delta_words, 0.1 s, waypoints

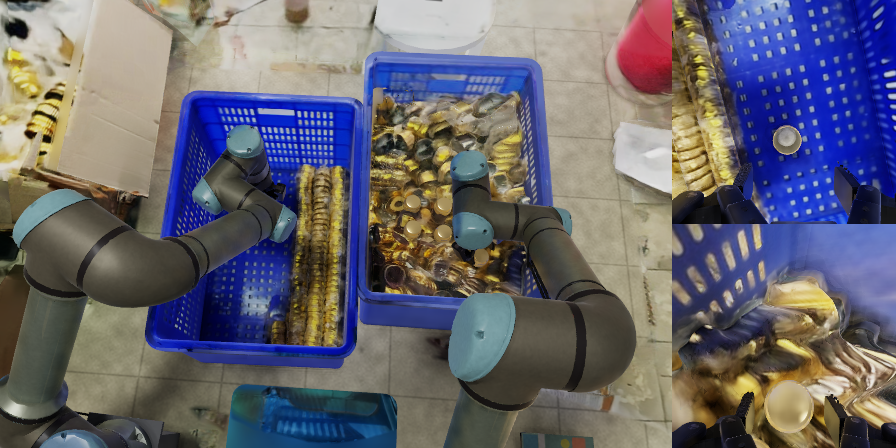R 350 1298 376, 27 91 -33, -78 0 -62, 58. L -196 1367 554, -1 100 0, -96 -1 30, 68. Camera 1550, 0 94 33, 100 0 0

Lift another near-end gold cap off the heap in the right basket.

R right 1 down 4 near 2 tipaway 0 close 1 L right 0 tipaway 0 open 1
